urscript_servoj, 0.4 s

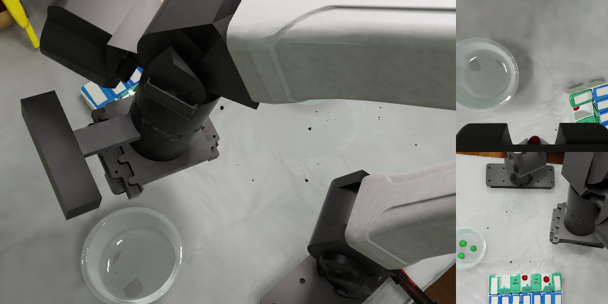R joints 27 64 42 -51 -4 -51, 191 72 88, 25 20 -95, 95 -22 20, 13. Camera -21 186 558, 34 -29 -89, -64 -76 0
servoj([0.4701, 1.1092, 0.7408, -0.8832, -0.0687, -0.8876])
rq_move(210)

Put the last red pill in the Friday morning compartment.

servoj([0.0685, 0.9676, 0.6065, -0.6121, -0.1943, -0.6256])
rq_move(255)
